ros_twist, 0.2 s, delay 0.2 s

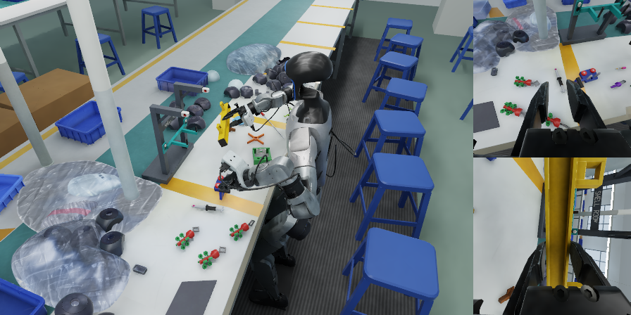R 322 -105 165, 78 46 -43, 44 9 89, 32. L 213 267 191, 79 -19 -59, -24 -97 0, 24. Camera -34 966 893, 22 -75 -63, -96 -28 0

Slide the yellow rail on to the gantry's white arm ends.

right_twist: {linear: {x: -0.033, y: 0.212, z: 0.117}, angular: {x: 0.26, y: -0.65, z: 0.09}}
right_gripper: {position: 0.000}
left_twist: {linear: {x: 0.000, y: 0.000, z: 0.000}, angular: {x: 0.00, y: 0.00, z: 0.00}}
left_gripper: {position: 0.024}
